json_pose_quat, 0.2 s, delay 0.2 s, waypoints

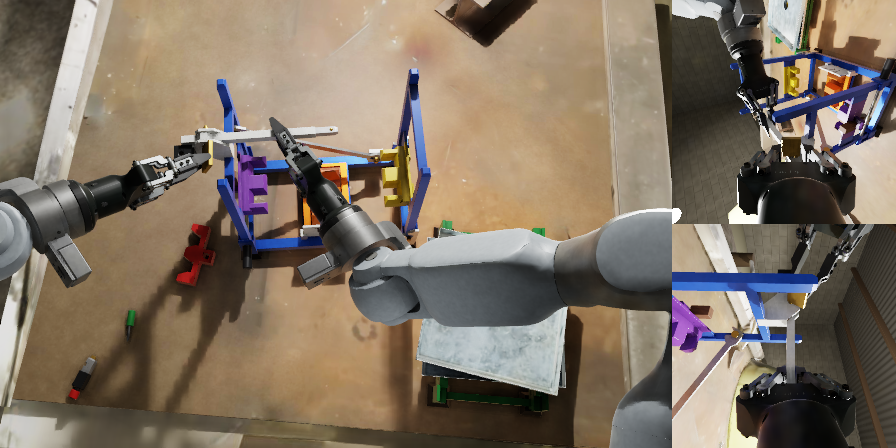R 588 185 304, 79 61 -3, 1 4 100, 12. L 514 280 317, 59 -68 -44, -9 49 -87, 30. Camera 156 56 1149, 32 3 -95, 8 -100 0
{"right": {"position": [0.588, 0.185, 0.304], "rotation": [0.315, 0.310, 0.647, 0.621], "gripper": 0.012}, "left": {"position": [0.514, 0.280, 0.317], "rotation": [0.247, -0.193, 0.827, -0.467], "gripper": 0.030}}

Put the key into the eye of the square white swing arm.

{"right": {"position": [0.587, 0.185, 0.304], "rotation": [0.312, 0.312, 0.649, 0.619], "gripper": 0.000}, "left": {"position": [0.515, 0.275, 0.320], "rotation": [0.257, -0.163, 0.891, -0.337], "gripper": 0.000}}
